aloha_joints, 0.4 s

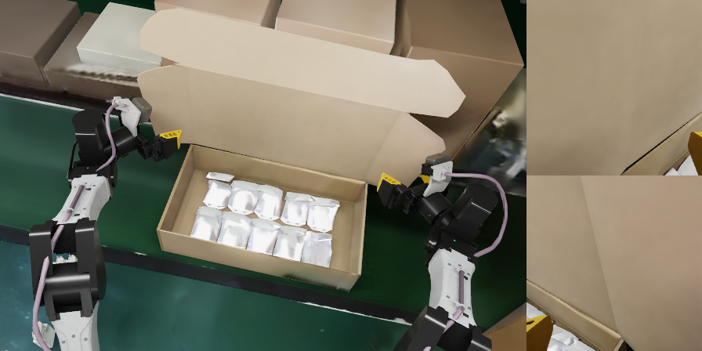R joints -19 123 99 9 -52 -9, 595 -279 244, 82 55 -16, 55 -84 -5, 94. L joints 19 133 104 25 57 3, 621 276 228, 78 -62 -4, -62 -79 1, 94. Camera 1 -2 950, 59 3 -81, 18 -98 9
[0.333, 2.329, 1.814, 0.439, 1.000, 0.049, 1.00, -0.335, 2.154, 1.727, 0.160, -0.902, -0.161, 1.00]

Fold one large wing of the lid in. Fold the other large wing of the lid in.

[0.336, 2.131, 1.526, 0.548, 1.000, 0.045, 1.00, -0.227, 1.902, 1.668, -0.176, -0.526, -0.208, 0.89]
